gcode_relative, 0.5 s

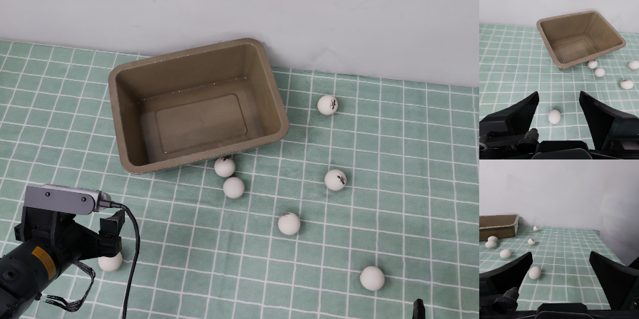R 183 -299 165, 97 -1 -25, 1 -100 7, 100. L 256 229 156, 65 -10 -75, -4 -99 10, 72. Camera 131 -9 753, 37 6 -93, 13 -99 -1

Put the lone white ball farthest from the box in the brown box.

T2 G91 G1 X43.4 Y-59.1 Z-14.5 A0.2 B8.6 C0.3 S64.6
